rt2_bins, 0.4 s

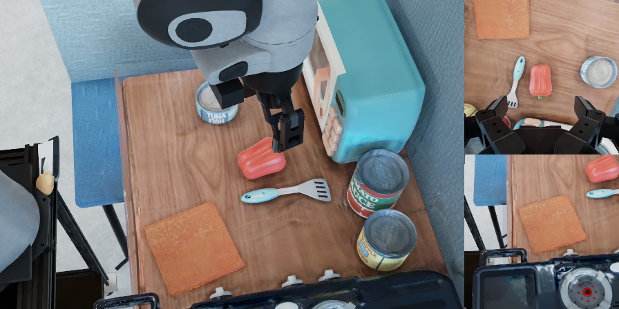R 388 48 127, 0 0 -100, -26 97 0, 85. Camera 279 -365 790, 8 48 -87, 99 -16 0

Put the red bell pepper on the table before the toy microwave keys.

1 128 128 128 128 128 128 0
